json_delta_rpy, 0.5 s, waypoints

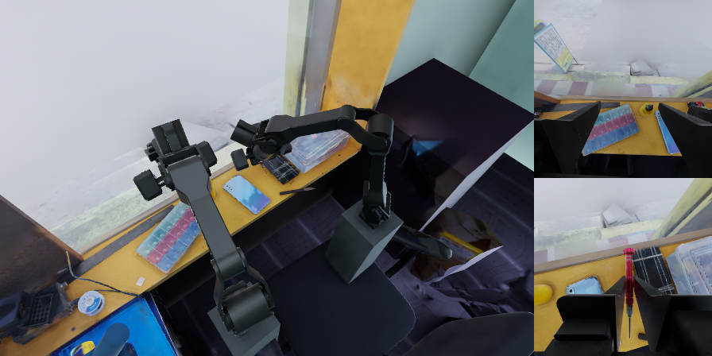R 364 -66 87, 49 -14 -86, -23 -97 3, 9. L 341 211 263, 71 -1 -71, -1 -100 1, 86. Camera -184 313 903, 46 -35 -82, -60 -80 0

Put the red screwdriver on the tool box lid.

{"right": {"position": {"x": -10.5, "y": -105.8, "z": 14.4}, "rotation": {"roll": -6.0, "pitch": 0.4, "yaw": 31.4}, "grip": 0.03}, "left": {"position": {"x": -34.5, "y": -110.7, "z": -68.2}, "rotation": {"roll": 0.3, "pitch": 20.1, "yaw": 6.1}}}
